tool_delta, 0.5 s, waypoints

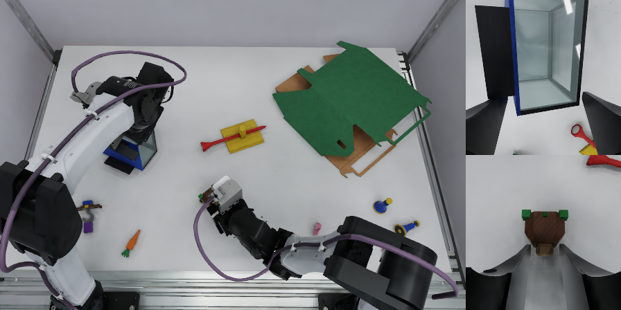R -34 815 236, -59 41 70, 77 0 64, 36. L -231 741 392, -47 83 29, 41 -9 91, 86. Camera 860, 0 91 42, 100 0 0

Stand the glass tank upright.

R499500500499500500501 L511484482507498504501
